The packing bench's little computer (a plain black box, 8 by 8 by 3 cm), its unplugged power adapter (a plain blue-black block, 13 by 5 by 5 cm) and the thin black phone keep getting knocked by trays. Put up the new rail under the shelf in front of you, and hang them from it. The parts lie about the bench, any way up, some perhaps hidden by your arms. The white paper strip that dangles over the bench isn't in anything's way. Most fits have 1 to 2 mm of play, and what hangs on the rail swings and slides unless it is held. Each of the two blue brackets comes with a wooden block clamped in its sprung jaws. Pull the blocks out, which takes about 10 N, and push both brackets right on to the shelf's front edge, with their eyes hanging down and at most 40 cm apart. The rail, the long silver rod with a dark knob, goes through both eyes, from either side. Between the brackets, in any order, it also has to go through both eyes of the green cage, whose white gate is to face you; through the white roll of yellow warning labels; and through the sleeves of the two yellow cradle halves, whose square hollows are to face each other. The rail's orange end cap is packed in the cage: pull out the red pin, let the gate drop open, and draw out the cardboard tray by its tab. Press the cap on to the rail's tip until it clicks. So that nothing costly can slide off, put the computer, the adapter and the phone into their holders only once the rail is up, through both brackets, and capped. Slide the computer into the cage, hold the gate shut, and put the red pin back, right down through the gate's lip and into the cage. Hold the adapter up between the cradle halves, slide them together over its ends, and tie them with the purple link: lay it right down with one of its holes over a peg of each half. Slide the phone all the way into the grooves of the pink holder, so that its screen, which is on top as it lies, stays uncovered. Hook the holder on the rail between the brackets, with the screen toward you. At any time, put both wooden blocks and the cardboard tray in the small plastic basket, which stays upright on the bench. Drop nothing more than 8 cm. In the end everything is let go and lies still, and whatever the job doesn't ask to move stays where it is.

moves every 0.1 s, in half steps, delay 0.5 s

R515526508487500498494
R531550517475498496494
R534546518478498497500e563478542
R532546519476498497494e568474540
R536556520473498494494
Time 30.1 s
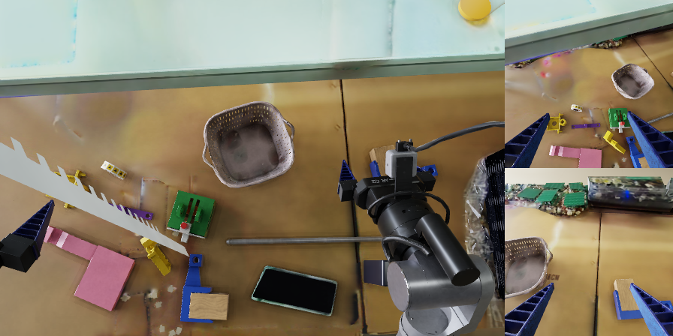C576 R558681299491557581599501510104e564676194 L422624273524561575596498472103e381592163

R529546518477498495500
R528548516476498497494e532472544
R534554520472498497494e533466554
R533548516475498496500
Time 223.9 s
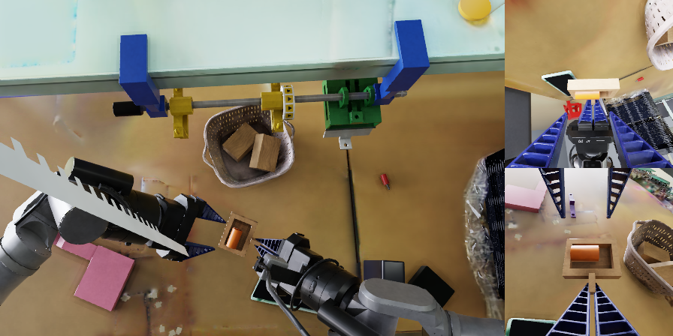C576 R500706260431556545539476589008e608645209 L483695262566575490539477589057e392640222

L514520497
L515524501
L512516498500500500460
L504504499500500500460
L501500502500500500460
L501500502500500500462
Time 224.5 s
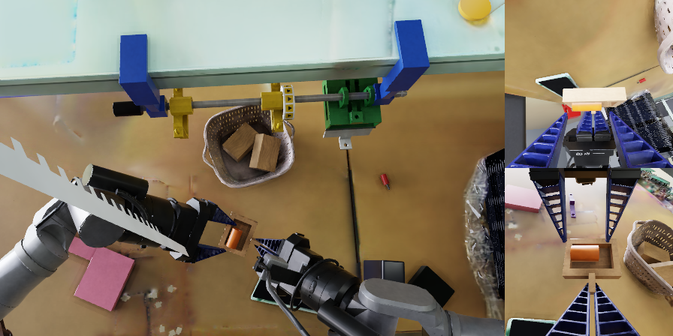C576 R500706260431556545539476589008e608645209 L488701261567573490538477589057e395644222

L498500501500500500462
L498502501500500500462
L499488498
L498474494
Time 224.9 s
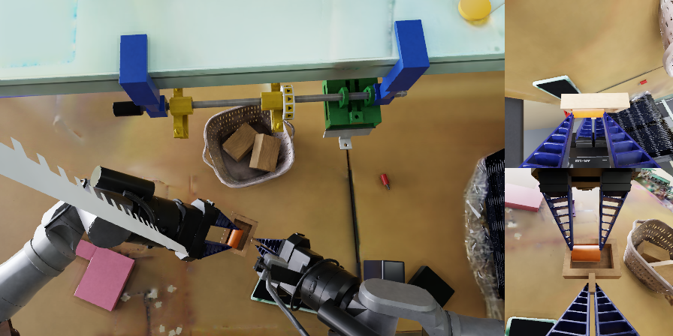C576 R500706260431557545539476589007e608645209 L490703261567573490538477589039e396646222

L489444491
L480422490
L486448496
L498484501
hold
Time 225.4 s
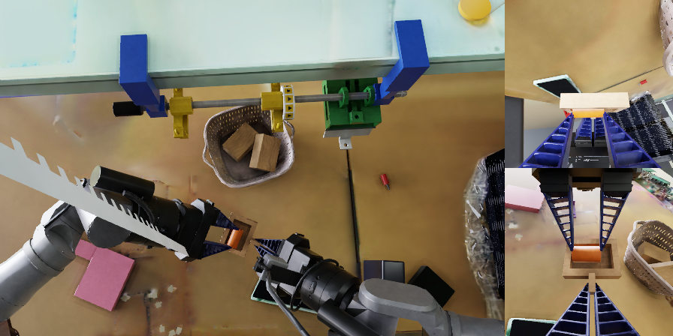C576 R500706260431556545539476589008e608645209 L490702261567574490538477590039e396645222

hold
R522496522494508502493
R544492542491518505493
R556490555491522503493
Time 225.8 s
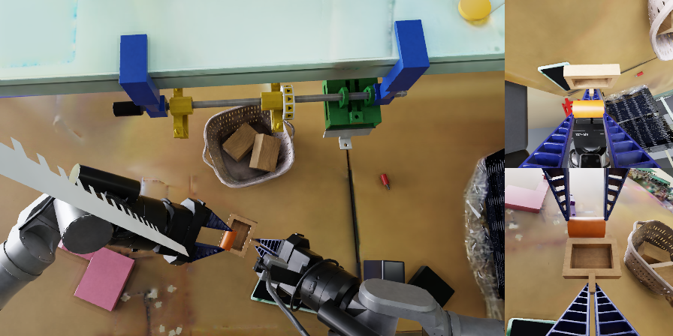C576 R500706260431556545539476589008e608644209 L487691260567574490538477589039e392640222

R536496532492514503493
R532492540494512502493
R540492550491518503493
R546490563492520503493
R515496565496512501493
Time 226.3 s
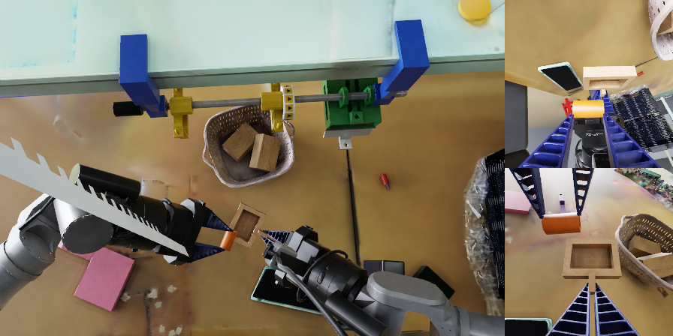C576 R505705265433557548546482587008e610642210 L487691260567574490538477589039e392640222

R490502571501506497493
R484504552
R480508547
R470510554502500499493
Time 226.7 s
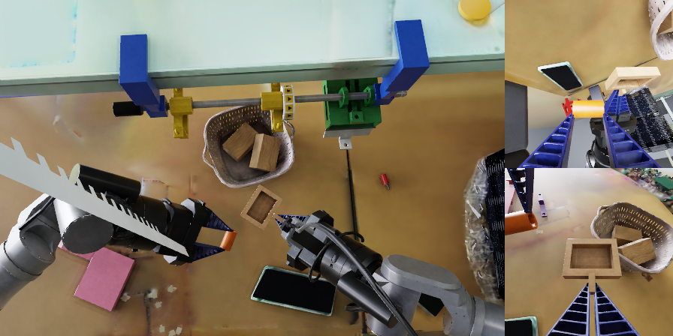C576 R513703274438559551557489582008e611637211 L487691260567573490538477589039e392640222

R475506546e469518527
R477510546501502497493
R473512558503502495493
R480508542
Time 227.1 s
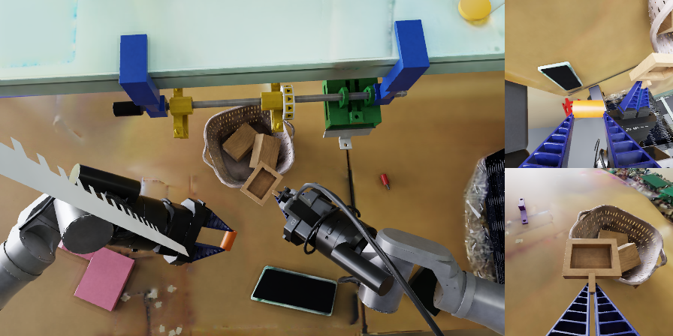C576 R511703286440559554560489579008e607638218 L487691259567573490538477589039e392640222

R490520533498504494493
R485532537497506492493
R482534542497506491493
R487538542496508489493
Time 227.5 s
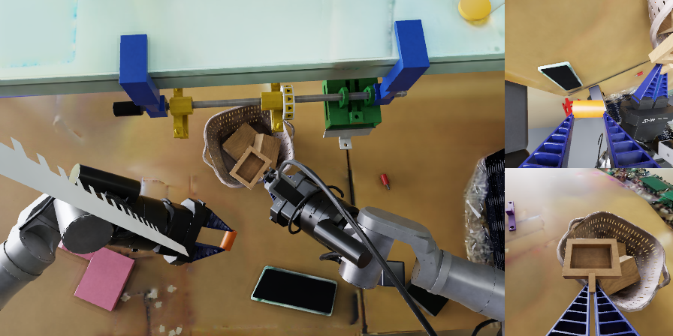C576 R505705296441559555560487579008e600641225 L487691260567573490538477589039e392640222

R487538542497508491493
R486538540497508491493
R496522525498504494514
R501506508499500498513
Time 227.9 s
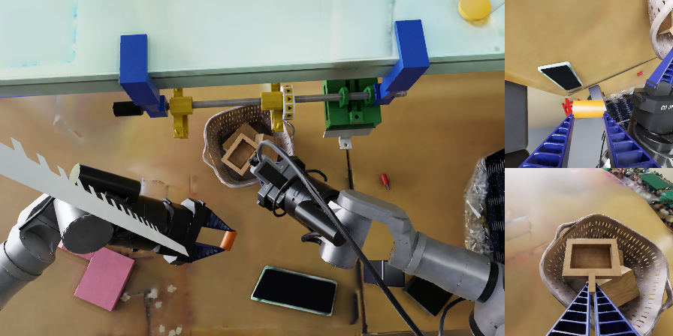C576 R501708303444561556561485578008e593643231 L487691260567573490538477589039e392640222

R505504503499500498510
R504502501
hold
hold
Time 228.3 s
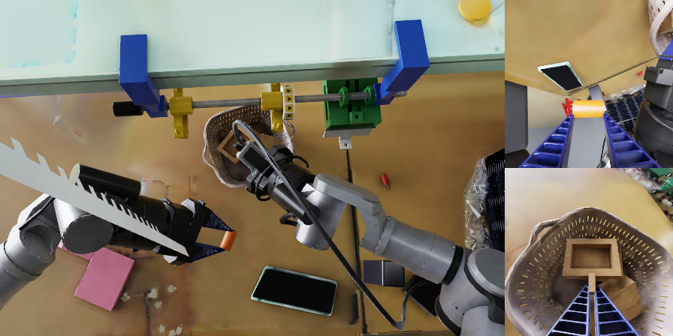C576 R497716312451566557564483575009e582646237 L487691260567573490538477589039e392640222

R516474467503496508500
R531446435505490515500
R532448430503490516500
R525460437502492512500e563494448
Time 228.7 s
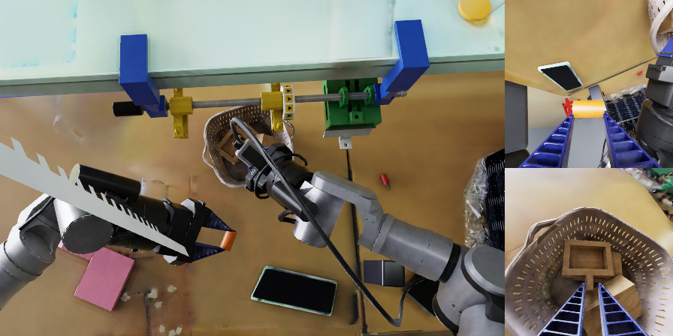C576 R497717312452567557564482575020e582645237 L487691260567573490538477589039e392640222

R525468443503494509500e553494449
R529478442500498506500
R533486441497500503500
R532492443
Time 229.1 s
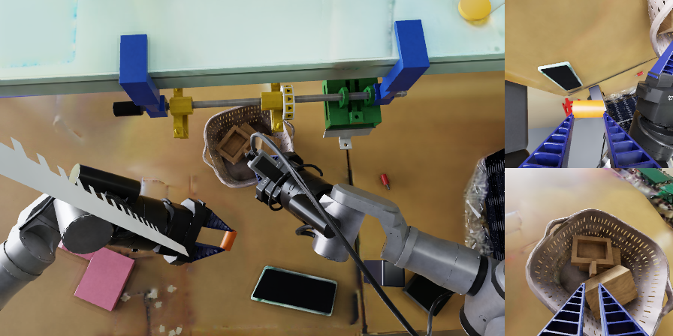C576 R502710304446563556562484577020e591644232 L487691260567573490538477589039e392640222

R522496463
R515496470499500503500
R518494471
R518496471498500501500
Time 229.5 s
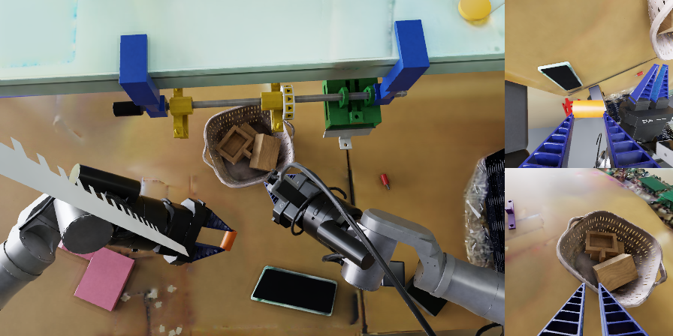C576 R508704292441559555560487579020e603641222 L487691260567573490538477589039e392640222

R511496477
R509496484
R508496487499500503500
R507496489
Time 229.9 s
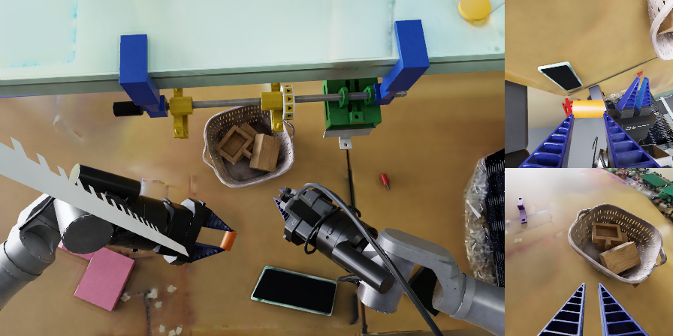C576 R512704285440559554560489579020e608639216 L487691260567573490538477589039e392640222

R507498489
R507498489
R507498489
R506498492
